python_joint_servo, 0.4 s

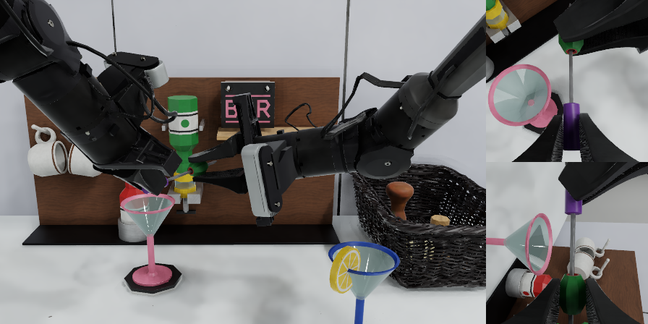R joints 25 126 -78 -67 -50 -47, 425 71 171, 30 93 -21, 9 19 98, 20. L joints -23 89 -51 -26 17 42, 363 124 174, 55 -37 -74, -62 -78 -6, 11. Camera -185 29 355, 96 -2 -28, -2 -100 0
right.servo_j([0.444, 2.198, -1.366, -1.174, -0.872, -0.817])
right.gripper.move(0.020)
left.servo_j([-0.406, 1.547, -0.895, -0.460, 0.288, 0.725])
left.gripper.move(0.011)

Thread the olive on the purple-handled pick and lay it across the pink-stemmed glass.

right.servo_j([0.488, 2.181, -1.317, -1.095, -0.852, -0.885])
right.gripper.move(0.018)
left.gripper.move(0.000)
